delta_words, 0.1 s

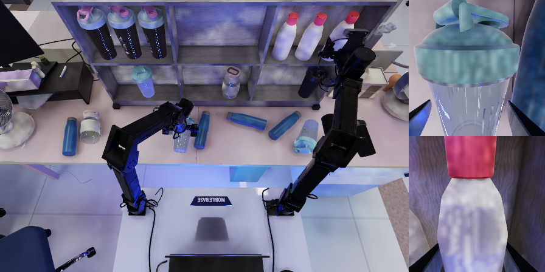R 510 560 715, 6 -1 100, 100 0 -6, 63. L -111 891 488, 1 98 20, 100 1 -10, 86. Camera 952, 0 88 47, 100 1 0

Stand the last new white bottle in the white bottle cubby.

R right 2 down 6 away 8 tipnear 1 cw 1 close 41 L right 2 down 5 away 3 tipaway 1 open 1
